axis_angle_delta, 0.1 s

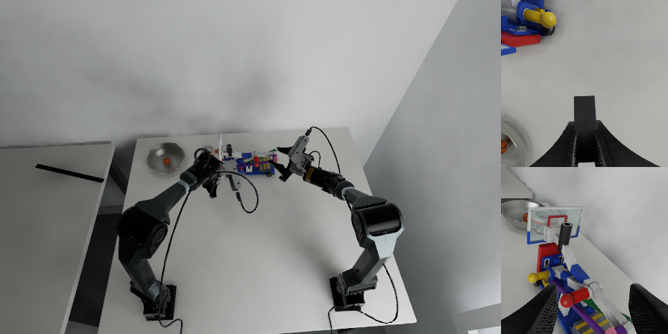R 419 -103 205, 64 72 -28, 77 -58 26, 56. L 356 141 158, 33 7 -94, -92 -22 -34, 14. Camera -187 15 1029, 57 -2 -82, -4 -100 -1

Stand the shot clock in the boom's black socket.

right position: 0.0 0.0 0.0; rotation: -0.56 0.52 -0.65 0.1; gripper: 5.6
left position: 2.4 -2.6 3.5; rotation: -0.53 -0.30 0.79 19.2; gripper: 0.0
